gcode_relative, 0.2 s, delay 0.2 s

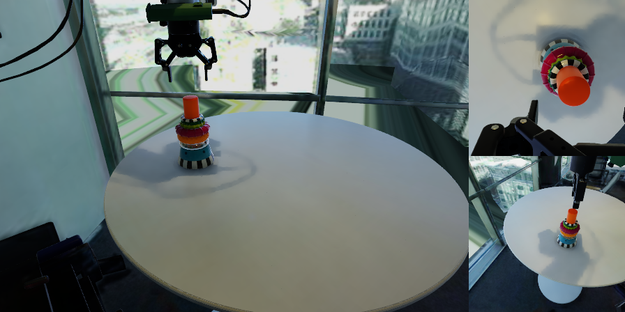R 573 222 233, -1 -1 -100, -82 57 0, 88. Camera 203 -435 410, 54 70 -47, 78 -62 -2

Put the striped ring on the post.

M2
